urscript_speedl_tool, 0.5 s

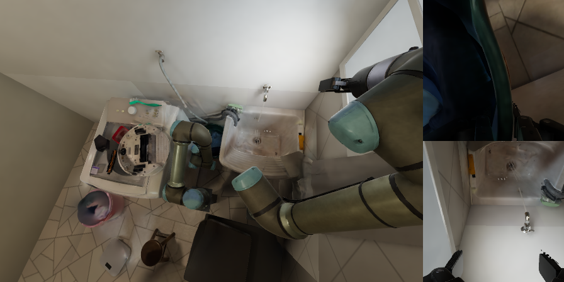R 329 436 308, 9 85 52, -98 -1 18, 87. L -300 1457 416, 0 99 16, -60 13 -79, 25. Camera 1375, -14 93 34, 99 15 0

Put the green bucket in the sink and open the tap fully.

speedl(in_tool([0.000, 0.000, 0.000, 0.00, 0.00, 0.00]), a=5) # right
rq_move(1) # right
speedl(in_tool([0.000, 0.000, 0.002, 0.00, 0.00, 0.00]), a=5) # left
rq_move(184) # left
